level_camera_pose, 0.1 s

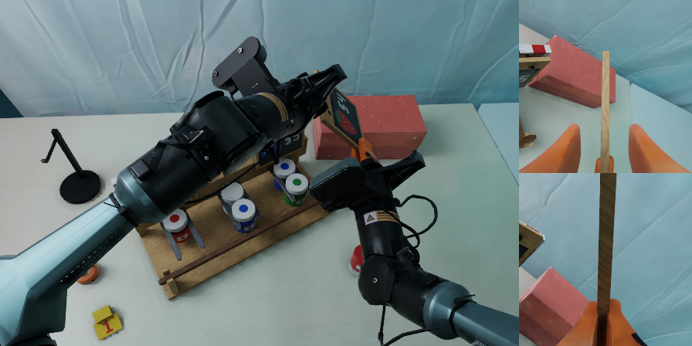R 161 471 398, 0 4 100, 70 -71 3, 7. L 69 379 408, 47 49 73, 70 -71 2, 35. Camera 746, 0 80 60, 100 0 0
R540618349500504600570429503007 L517595352547549573570429502035

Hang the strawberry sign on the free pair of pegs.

R540618349500504600570429503000 L519597355546549574570429503034
